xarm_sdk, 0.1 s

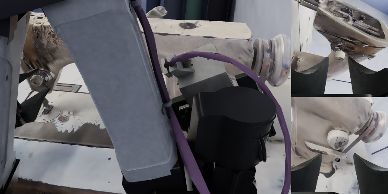R 213 -504 131, 100 -1 0, -1 -87 49, 64. L 250 -162 123, 99 -14 -1, 7 40 92, 39. Camera -191 -429 421, 82 12 -57, 14 -99 1
right.set_servo_cartesian([213.0, -504.1, 131.1, 90.1, -61.0, 89.5])
right.set_gripper_position(625)
left.set_servo_cartesian([249.8, -161.5, 122.7, 90.9, 23.7, 82.3])
left.set_gripper_position(383)

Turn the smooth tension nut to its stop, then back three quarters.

right.set_servo_cartesian([213.0, -504.0, 131.1, 90.2, -61.1, 89.4])
right.set_gripper_position(622)
left.set_servo_cartesian([253.7, -161.8, 123.4, 91.2, 24.6, 81.7])
left.set_gripper_position(378)
